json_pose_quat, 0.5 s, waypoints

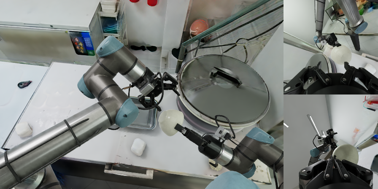R 376 -86 378, 13 92 36, 57 22 -79, 4. L 452 -33 412, 0 -71 -71, -57 58 -58, 87. Camera 78 -34 989, 54 16 -83, 29 -96 0
{"right": {"position": [0.376, -0.086, 0.378], "rotation": [0.773, -0.554, -0.120, -0.285], "gripper": 0.004}, "left": {"position": [0.452, -0.033, 0.412], "rotation": [0.114, 0.274, -0.882, 0.367], "gripper": 0.087}}

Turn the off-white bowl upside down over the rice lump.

{"right": {"gripper": 0.000}, "left": {"position": [0.403, 0.001, 0.383], "rotation": [0.167, 0.308, -0.817, 0.458], "gripper": 0.088}}
